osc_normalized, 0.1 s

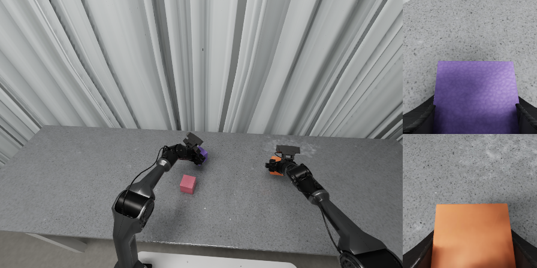R 417 -273 115, 68 -9 -73, -11 -99 2, 56. L 477 103 85, 48 -48 -73, -68 -73 4, 56. Camera -52 62 780, 70 4 -71, 5 -100 0

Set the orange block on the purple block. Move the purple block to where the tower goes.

[-0.049, 0.065, 0.013, 0.001, 0.001, 0.089, 0.17, -0.038, -0.074, -0.009, 0.002, -0.006, -0.015, 0.15]
